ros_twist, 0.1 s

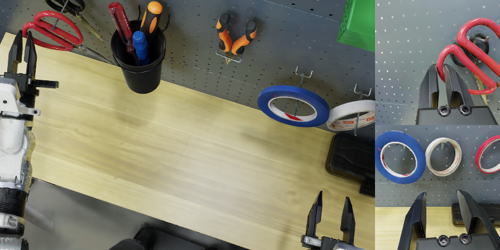R 292 -214 254, 99 11 -10, 11 -99 0, 37. L 373 335 299, 95 25 20, 27 -96 -11, 10. Camera 159 -20 964, 24 8 -97, 33 -94 0

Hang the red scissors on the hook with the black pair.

right_twist: {linear: {x: 0.000, y: 0.000, z: 0.000}, angular: {x: 0.00, y: 0.00, z: 0.00}}
right_gripper: {position: 0.037}
left_twist: {linear: {x: 0.027, y: -0.014, z: -0.033}, angular: {x: 0.00, y: 0.00, z: 0.00}}
left_gripper: {position: 0.000}
